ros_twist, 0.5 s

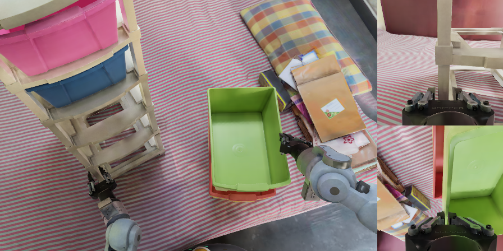R 419 -307 323, 68 -2 -73, 16 98 13, 8. L 484 317 132, 88 34 -35, 36 -93 -1, 33. Camera 106 45 1241, 40 -7 -91, -19 -98 0

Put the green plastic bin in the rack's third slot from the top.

right_twist: {linear: {x: -0.032, y: 0.102, z: 0.169}, angular: {x: 0.01, y: -0.01, z: 0.30}}
right_gripper: {position: 0.000}
left_twist: {linear: {x: 0.000, y: 0.000, z: 0.000}, angular: {x: 0.00, y: 0.00, z: 0.00}}
left_gripper: {position: 0.034}
